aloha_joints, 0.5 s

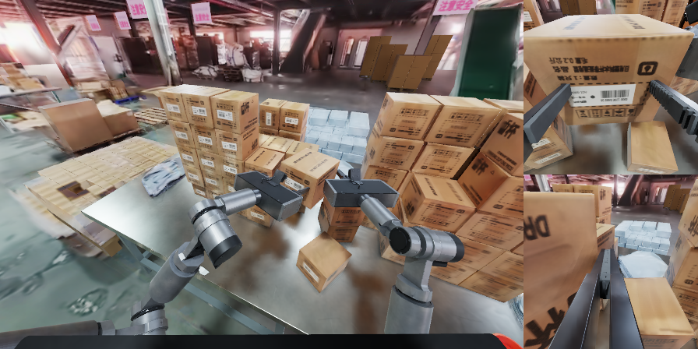R joints 119 -104 -87 -118 -8 67 -9, 635 -264 406, 98 -1 -19, -1 -100 0, 0. L joints -113 -116 151 -108 15 74 -19, 565 -103 414, 67 -67 -32, -71 -71 1, 78. Torso joints 651. Base. Head 0 36. Camera 141 -1 754, 81 0 -58, 0 -100 0
[-1.970, -2.031, 2.632, -1.892, 0.267, 1.299, -0.326, 0.85, 2.078, -1.810, -1.525, -2.062, -0.139, 1.174, -0.154, 0.00, 0.651, 0.000, 0.000, 0.000, 0.000, 0.628]

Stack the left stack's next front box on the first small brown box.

[-1.935, -2.025, 2.674, -1.899, 0.269, 1.301, -0.328, 0.83, 1.978, -1.797, -1.538, -2.130, -0.155, 1.142, -0.132, 0.00, 0.651, 0.000, 0.000, -0.001, 0.000, 0.627]
